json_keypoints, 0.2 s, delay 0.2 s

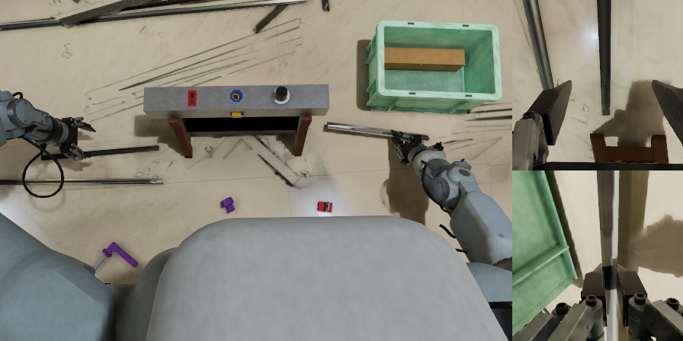R 398 -388 25, 66 24 -71, -75 13 -65, 10. L 361 472 110, 2 -26 -97, 100 5 1, 68. Camera 101 26 1196, 16 0 -99, -2 -100 0
{"right": {"points": [319.2, -416.1, 111.2, 409.4, -389.5, 35.1, 387.0, -385.6, 15.8]}, "left": {"points": [358.8, 503.6, 225.8, 404.9, 474.3, 110.2, 316.6, 470.3, 109.8]}}

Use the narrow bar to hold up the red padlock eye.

{"right": {"points": [317.0, -417.3, 110.0, 403.1, -390.2, 30.2, 388.0, -387.6, 17.3]}, "left": {"points": [357.8, 522.7, 194.3, 403.8, 494.8, 78.2, 315.4, 489.0, 78.4]}}
